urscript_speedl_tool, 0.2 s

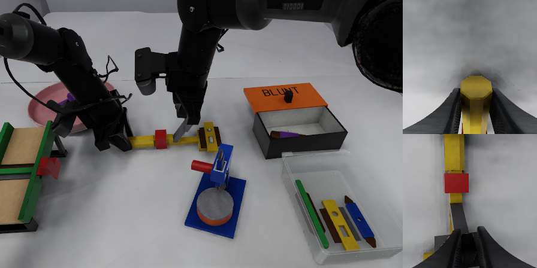R -38 329 436, -20 95 22, -12 -25 96, 14. L -161 408 426, 30 95 4, -10 -1 100, 25. Camera 427, 0 67 74, 100 0 0

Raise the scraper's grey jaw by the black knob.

speedl(in_tool([0.023, 0.002, 0.007, -0.02, -0.05, -0.03]), a=5) # right
rq_move(230) # right
speedl(in_tool([0.000, 0.000, 0.000, 0.00, 0.00, 0.00]), a=5) # left
rq_move(255) # left
